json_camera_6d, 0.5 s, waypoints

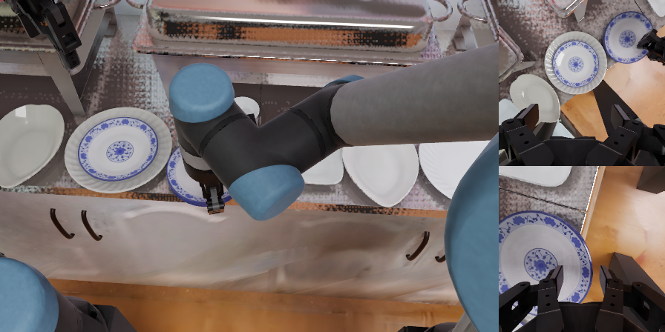R -65 44 765, -3 46 89, 19 88 -44, 44. L -269 -164 600, -2 54 84, 72 59 -37, 85. Camera 714, 1 -55 -83
{"right": {"position": [-0.065, 0.044, 0.765], "rotation": [0.981, -0.159, 0.112, 0.193, 0.876, -0.442], "gripper": 0.044}, "left": {"position": [-0.269, -0.164, 0.600], "rotation": [0.696, -0.596, 0.401, 0.718, 0.592, -0.367], "gripper": 0.085}}

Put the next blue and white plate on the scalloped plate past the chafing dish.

{"right": {"position": [-0.066, 0.050, 0.776], "rotation": [0.981, -0.160, 0.111, 0.193, 0.875, -0.444], "gripper": 0.044}, "left": {"position": [-0.269, -0.164, 0.600], "rotation": [0.696, -0.596, 0.401, 0.718, 0.592, -0.367], "gripper": 0.085}}
